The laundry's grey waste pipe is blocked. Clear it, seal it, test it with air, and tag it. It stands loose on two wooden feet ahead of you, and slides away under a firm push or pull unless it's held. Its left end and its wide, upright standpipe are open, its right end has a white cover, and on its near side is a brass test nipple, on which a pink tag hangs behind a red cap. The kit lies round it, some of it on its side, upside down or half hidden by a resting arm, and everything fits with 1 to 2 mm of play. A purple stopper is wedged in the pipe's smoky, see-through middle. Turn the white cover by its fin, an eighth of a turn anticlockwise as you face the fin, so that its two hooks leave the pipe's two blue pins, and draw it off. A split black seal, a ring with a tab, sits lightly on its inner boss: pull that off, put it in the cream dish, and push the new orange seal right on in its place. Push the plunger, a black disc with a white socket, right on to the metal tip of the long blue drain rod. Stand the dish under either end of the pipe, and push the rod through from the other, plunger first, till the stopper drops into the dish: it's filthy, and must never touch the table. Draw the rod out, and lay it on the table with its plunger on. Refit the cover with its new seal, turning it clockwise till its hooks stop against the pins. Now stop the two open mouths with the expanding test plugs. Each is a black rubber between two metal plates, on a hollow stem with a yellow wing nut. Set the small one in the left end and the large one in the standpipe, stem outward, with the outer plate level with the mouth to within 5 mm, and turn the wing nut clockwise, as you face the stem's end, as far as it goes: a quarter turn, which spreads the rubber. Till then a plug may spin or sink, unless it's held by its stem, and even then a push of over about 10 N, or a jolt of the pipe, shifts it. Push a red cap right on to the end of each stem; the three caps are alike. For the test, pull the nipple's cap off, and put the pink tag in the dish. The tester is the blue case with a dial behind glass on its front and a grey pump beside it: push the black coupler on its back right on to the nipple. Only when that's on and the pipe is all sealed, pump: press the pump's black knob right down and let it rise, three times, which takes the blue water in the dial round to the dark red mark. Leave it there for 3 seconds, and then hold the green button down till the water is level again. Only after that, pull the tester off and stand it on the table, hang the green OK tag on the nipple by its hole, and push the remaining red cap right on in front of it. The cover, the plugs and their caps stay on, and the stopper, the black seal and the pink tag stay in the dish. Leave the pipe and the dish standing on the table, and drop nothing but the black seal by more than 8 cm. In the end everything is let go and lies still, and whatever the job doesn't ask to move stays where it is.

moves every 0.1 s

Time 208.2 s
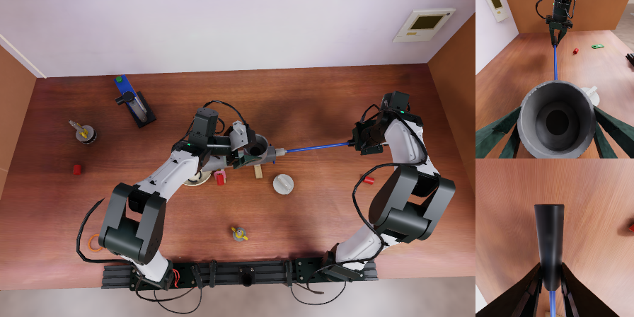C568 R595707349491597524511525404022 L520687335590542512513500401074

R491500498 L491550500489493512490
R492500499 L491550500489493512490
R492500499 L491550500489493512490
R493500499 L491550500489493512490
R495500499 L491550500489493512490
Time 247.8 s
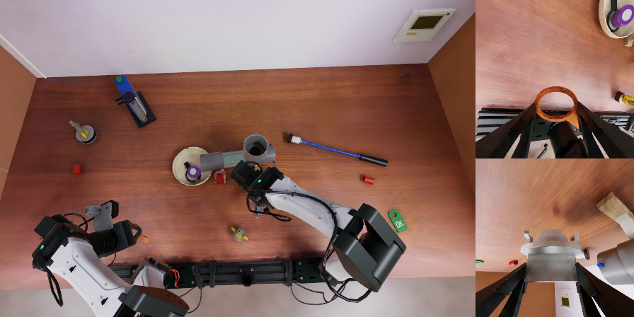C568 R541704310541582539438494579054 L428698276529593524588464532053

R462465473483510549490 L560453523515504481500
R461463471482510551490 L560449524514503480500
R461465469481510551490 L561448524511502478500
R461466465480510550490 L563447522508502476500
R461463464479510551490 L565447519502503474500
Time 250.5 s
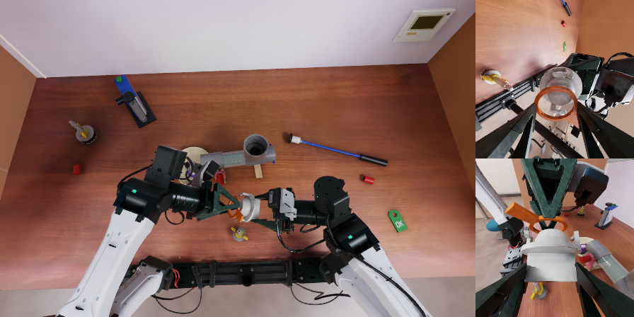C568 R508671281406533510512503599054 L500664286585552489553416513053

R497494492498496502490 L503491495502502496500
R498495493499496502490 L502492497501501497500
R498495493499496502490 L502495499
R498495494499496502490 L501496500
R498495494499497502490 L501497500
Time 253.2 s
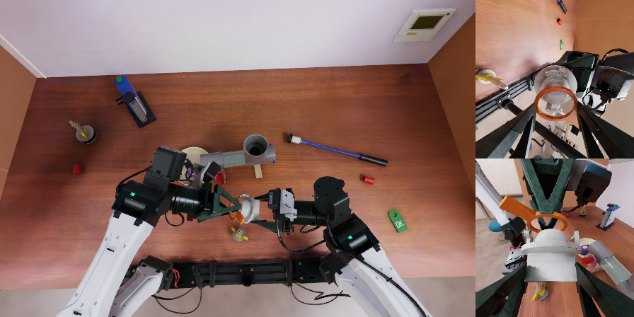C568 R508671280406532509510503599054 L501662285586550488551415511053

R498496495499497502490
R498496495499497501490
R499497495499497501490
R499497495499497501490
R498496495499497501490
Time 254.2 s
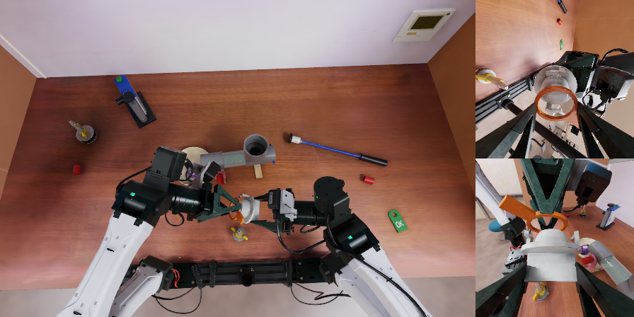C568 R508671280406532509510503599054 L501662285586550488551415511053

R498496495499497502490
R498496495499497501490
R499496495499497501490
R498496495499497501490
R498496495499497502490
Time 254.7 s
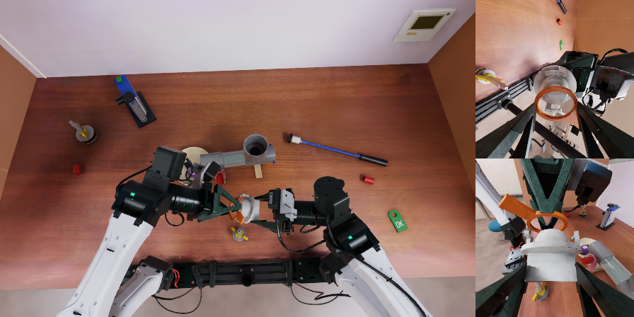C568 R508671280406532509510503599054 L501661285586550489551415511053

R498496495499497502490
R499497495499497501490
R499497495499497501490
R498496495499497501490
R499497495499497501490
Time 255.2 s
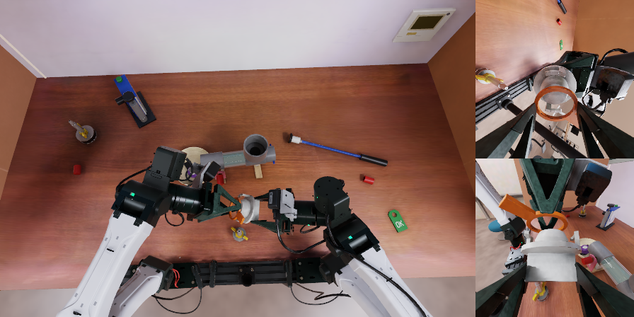C568 R508670280406532509510503599054 L501661285586550489551415511053

R499496495499497501490
R498497495499497501490
R498496495499497501490
R499496495499497501490
R499496495499497501490
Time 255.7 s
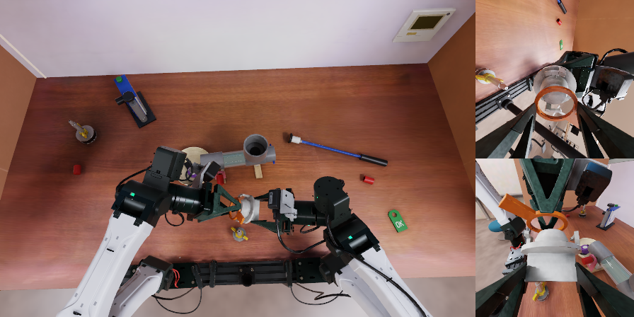C568 R508671280406532509510503599054 L501661285586550489551415511053

R498496495499497502490
R498496495500497502490
R498496495499497501490
R499497495499497501490
R499497495499497501490
R498496495499497501490
R498496495499497501490
R499496495499497501490
R499496495499497501490
R498496495499497501490
R498496495499497502490
R498496495499497502490
R499496495499497501490
R499497495499497501490
R498496495499497501490
R498496495499497501490
R499496495499497501490
R499496495499497501490
R498496495499497502490
R498496495500497502490
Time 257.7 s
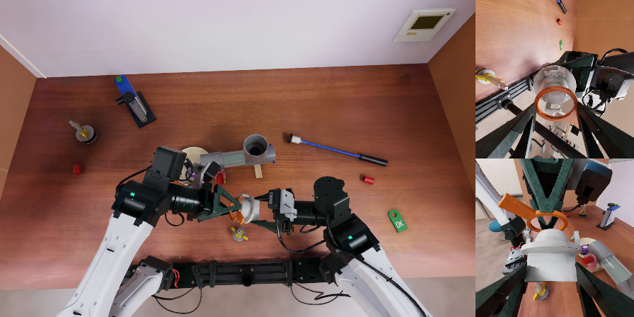C568 R508671280406532509510503599054 L501661285586550489551415511053

R498496495499497501490
R499497495499497501490
R499496495499497501490
R498496495499497501490 L499499501502502498500
R498496495499497501490 L498498502503503497500
R498496495499497502490 L499500503502503497500
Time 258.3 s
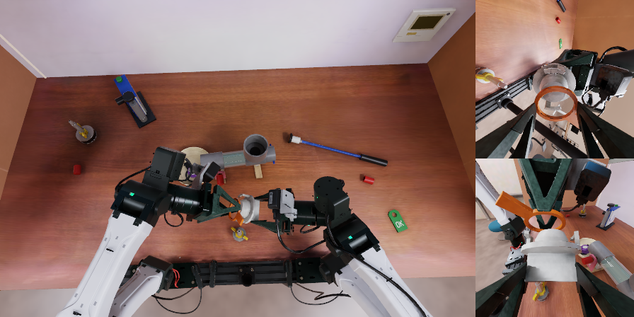C568 R508671280406532509510503599054 L501661284587549488550414510053

R499496495499497501490 L500503506501502498500
R499496495499497501490 L503506506
R498496495499497502490 L505507505500501499500
R498496495500497502490 L505507504
R498496495499497501490 L503508502
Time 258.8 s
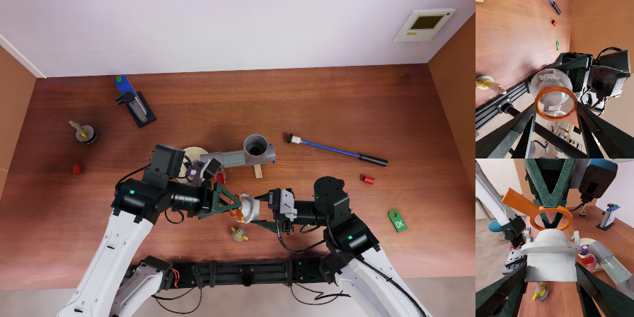C568 R508670280406532509510503599054 L501660286588547489548412506053

R499497495499497501490 L502509499497501501500
R499496495499497501490 L502510499497501501500
R499496495499497501490 L502509499497501501500
R498496495499497501490 L502509499497501501500
R498496495500497502490 L502509499497501501500
R498496495499497502490 L502509499497501501500
R499496495499497501490 L502510499497501501500
R499497495499497501490 L502510499497501501500
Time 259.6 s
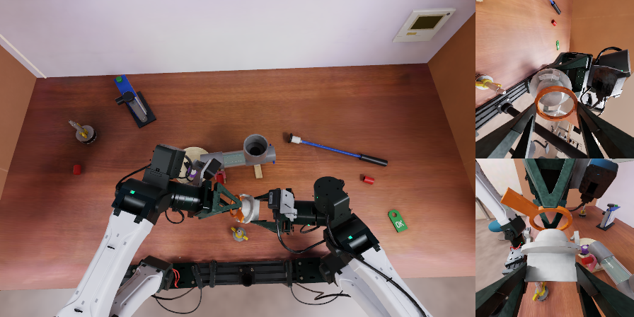C568 R508671280406532509510503599054 L502660286588547489548412506053

R498496495499497501490 L501509500497500501500
R498496495499497501490 L501509500497500501500
R499496495499497501490 L501509500497500501500
R499496495499497501490 L501509500497500501500
R498496495499497501490 L501509500497500501500
R498496495500497502490 L500510499497500501500
R498496495500497502490 L500510499497500501500
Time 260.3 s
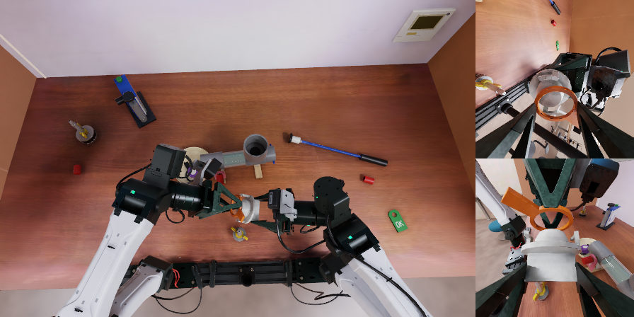C568 R508671280406532509510503599054 L502660286588547489548412506053

R498496495499497501490 L500509499497500501500
R499496495499497501490 L500508499
R499496495499497501490 L500508499
R499496495499497501490 L500508499
R498496495499497501490 L500508499
R498496495500497502490 L501506499
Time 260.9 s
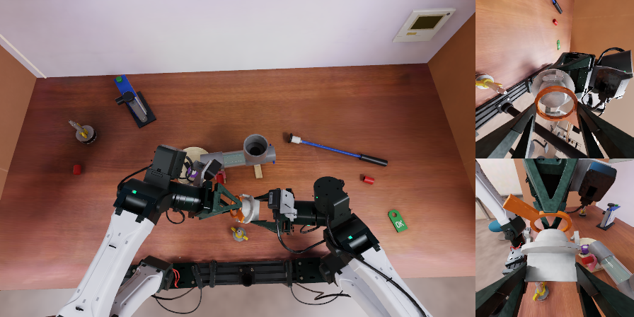C568 R508671280406532509510504599054 L502662286587547488548413508053

R498496495500497502490 L501504500
R499496495499497501490 L500502500
R499497495499497501490 L500502500
R498496495499497501490
R498496495499497501490
R499496495499497501490
R499496495499497501490 L501503500
R498496495499497501490 L502503500
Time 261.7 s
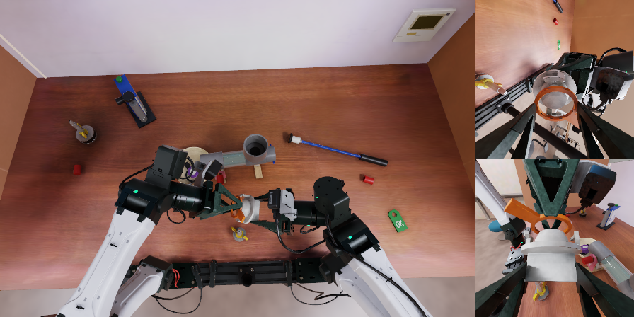C568 R508671280406532509510504599054 L502662286587547488548413508053

R498495495500497502490 L503503500
R498496495500497502490 L503503499
R499496495499497501490 L502503499
R499496495499497501490 L501502499
R498496495499497501490
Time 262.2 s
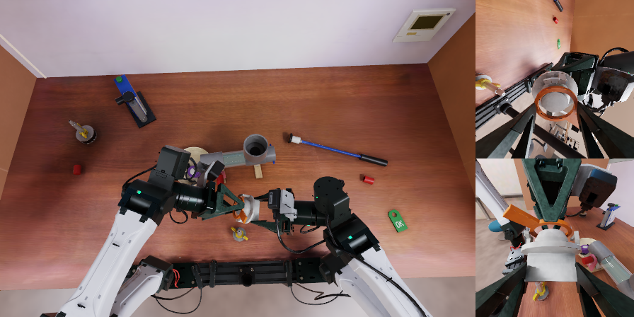C568 R508671280406532509510504599054 L503663286588546487548413509053

R498496495500497502490
R498496495500497502490
R499496495499497501490
R499496495499497501490
R499496495499497501490
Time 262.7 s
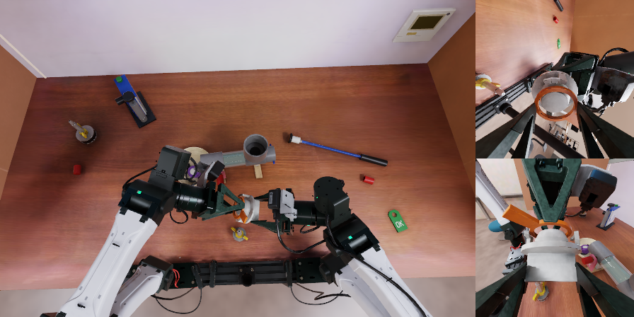C568 R508671280406532509510503599054 L503663286588547487548413509053

R498496495499497501490
R498495495499497502490
R498496495499497502490
R499496495499497501490
R499496495499497501490
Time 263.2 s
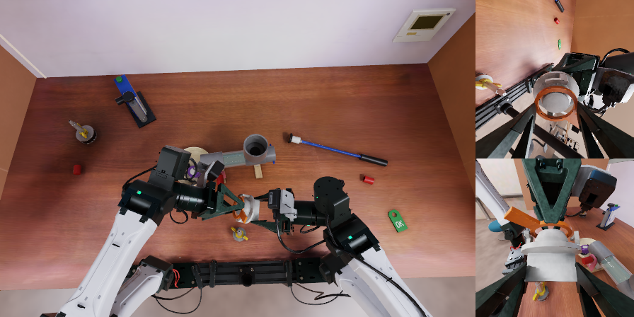C568 R508671280406532509510504599054 L503663286587547487548413509053

R498496495499497501490
R498495495500497502490
R499496495500497502490
R499496495499497501490
R499496495499497501490
R498496495500497501490
R498495495500497502490
R498496495500497502490
R499496495499497501490
R499496495499497501490
R499496495499497501490
R498496495500497502490
R498496495500497501490
R499496495499497501490
R499496495499497501490 L500501500
R498496495499497501490 L501501500
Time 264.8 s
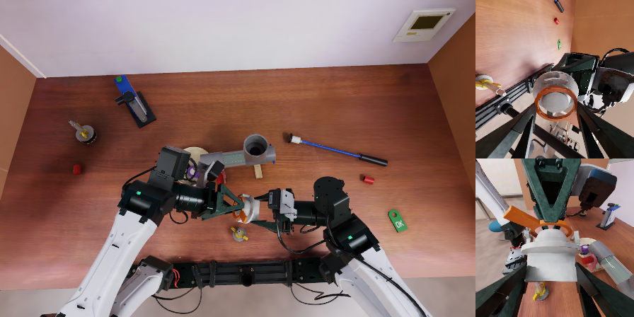C568 R508671280406532509510504599054 L503663286587547488548413508053

R498495495500497502490 L503502500
R498495495500497502490 L504503500498500501500
R499496495499497501490 L505504499
R499496495499497501490 L506505500
R498496495500497501490 L507507500
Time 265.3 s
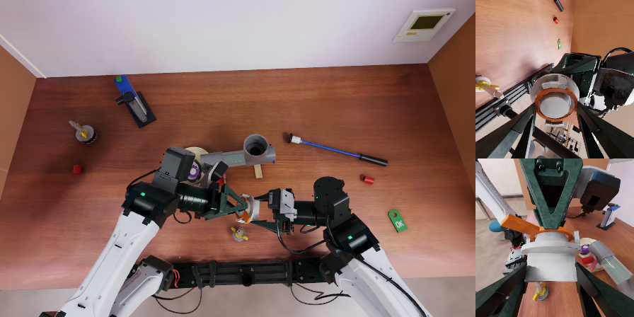C568 R508671280406532509510504599054 L505664286587547487549413507053

R498495495500497501490 L508507499
R499496495500497501490 L506504499
R499496496500497501490 L505504499
R498496496500497501490 L505505499
R498496495499497501490 L504505498
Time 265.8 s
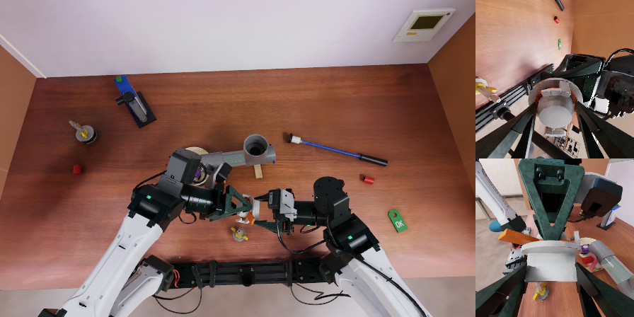C568 R508671280406532509510504599054 L508666285587547487548413508053

R498495495500497502490 L505505498499501501500
R498495496500497502490 L506505498
R498494496500497502490 L506505498
R498494496500497502490 L505504498
R498493495500497502490 L505504497
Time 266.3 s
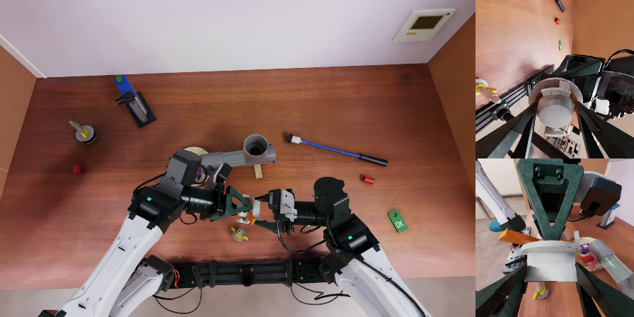C568 R508671280406532509511504599054 L508667285587548488549413508053

R497493495500497502490 L505504497
R497493495500497502490 L505503497
R497493496500497502490 L505503497
R497493496500497502490 L505503497
R497493495500497502490 L505503497
R497493495500497502490 L505503497
R497493495500497502490 L505503497
R495489495499496502490 L503498500500501499500
R494486495498494503490 L501493503502500499500
R494485495499494503490 L500491503503501498520
R494484494500494504490 L500489502504501497520
R495483494500495504490 L495488503504503497512
R496483495501496504490 L491487504505504497500
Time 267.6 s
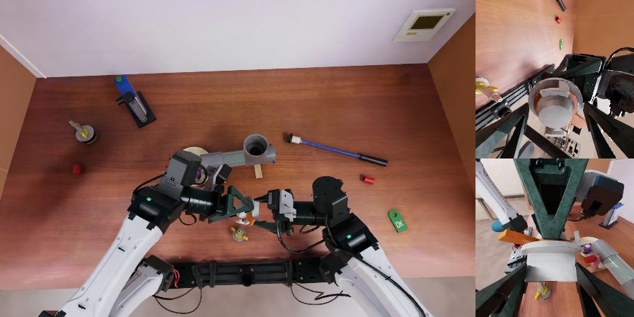C568 R508672279406532507509506599054 L507667284587548487550414509072

R496484496501496503490 L482481509509506497500
R496484496501496503490 L477475515513507496500
R498481496503497504490 L477477526521510498500
R500478496505497504490 L479481534528514499500
R504477490505497503490 L482485546534518501500
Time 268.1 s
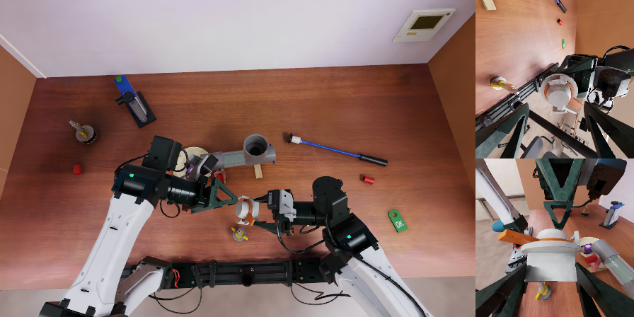C568 R508672279406533506509506599054 L497662290584552486552415498072

R508475485507496503490 L483489553538522502500
R515473480511494503490 L482492560542525504500
R521473479515493502490 L480494562544527505500
R523480492520493501490 L476506558545527505512
R522484506526494500490 L473519551544527506512
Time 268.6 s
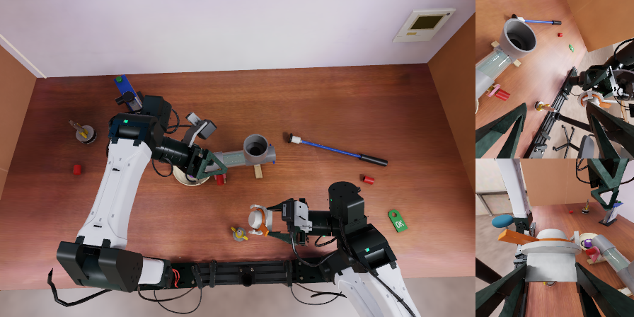C568 R517670274407536508509501600054 L491661312578561489548430447081

R522495523528495498490 L468535538541527506507
R521503532528495496490 L465545531540526507500
R524510541529495494490 L463553525539526506500
R527514546529496492490 L463560518535525507500
R531517551529496491490 L464562517532524507500
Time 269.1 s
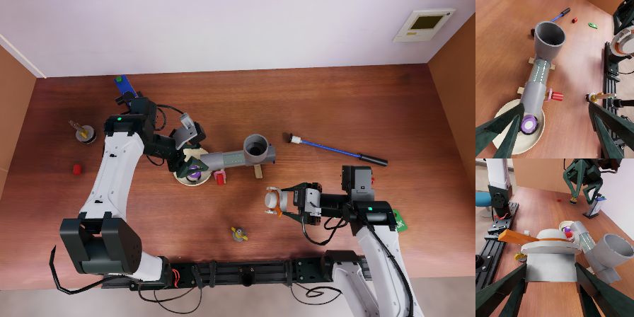C568 R529681290412545518511482598054 L478678324572570502531471410084

R533520553527497491490 L465561517530523506500
R534522554526498490490 L474555514522517505500
R535523556525499489490 L482551510515512503500
R535524556523500489490 L494537505507508502500
R535526555521500489490 L501527501502504501500
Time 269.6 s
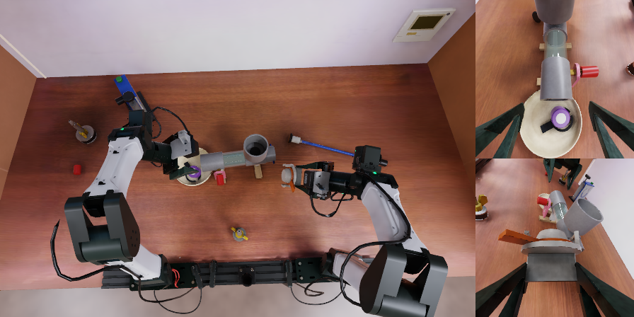C568 R544696313420551532507456590054 L471696329568572510516498401084

R528527552520499490490 L502516500
R521526551519498490490 L501511499
R506523548518496491490 L501508499
R496521547516494492490 L500508499
R484514536511494495490 L500508499
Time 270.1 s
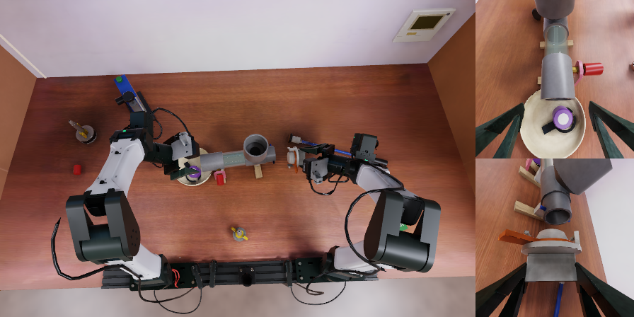C568 R550710334427553543496434575054 L471698329568573510516500401084

R478509526508495497490 L500508499
R478500515505496500490 L500508499
R481498506501497502490 L500508499
R487499501499498503490 L500508499
R492500500498499503490 L500506499
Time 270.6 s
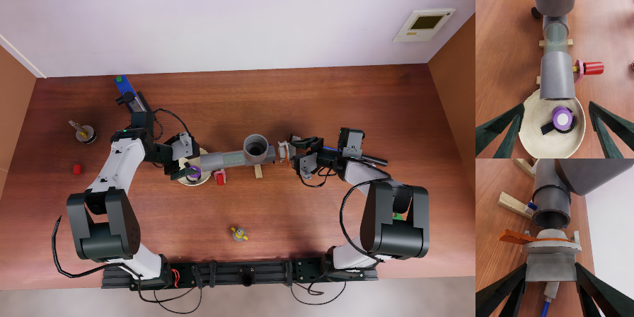C568 R545711340427552545490427568054 L471699329568573509516498401084

R494501499497500503490 L500504499
R495501498497499503490
R495501497497499503490
R495501497497499503490
R495501497497499503490
R495501497497499503490
R495501497498499503490
